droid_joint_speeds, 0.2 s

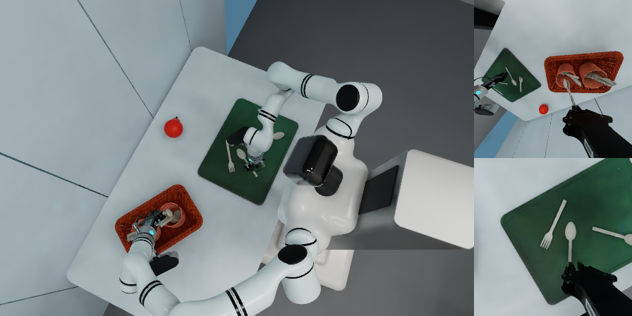R joints 54 102 -157 -90 -124 -70 -65, 202 -95 43, -4 3 -100, -54 -84 0, 17. L joints -54 -48 157 68 31 45 51, 444 240 255, 31 -46 -83, 64 75 -18, 2. Camera 138 242 1312, 11 -26 -96, -92 -39 0

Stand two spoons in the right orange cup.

[-0.07, 0.11, 0.03, 0.27, -0.03, 0.08, -0.19, 0.73, 0.13, -0.27, 0.05, -0.01, 0.07, -0.27, 0.09, 1.00]
